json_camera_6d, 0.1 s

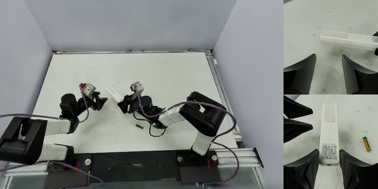R -100 41 893, -73 -43 53, 67 -32 66, 36. L -215 8 903, 61 -56 57, 79 51 -34, 54. Camera 867, 1 -55 -83
{"right": {"position": [-0.100, 0.041, 0.893], "rotation": [0.109, -0.845, -0.523, 0.674, -0.324, 0.664], "gripper": 0.036}, "left": {"position": [-0.215, 0.008, 0.903], "rotation": [0.103, -0.653, -0.750, 0.789, 0.513, -0.339], "gripper": 0.054}}

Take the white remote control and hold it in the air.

{"right": {"position": [-0.097, 0.033, 0.891], "rotation": [-0.141, -0.662, -0.736, 0.689, -0.600, 0.406], "gripper": 0.000}, "left": {"position": [-0.206, 0.013, 0.901], "rotation": [-0.341, -0.850, -0.402, 0.696, 0.060, -0.715], "gripper": 0.056}}
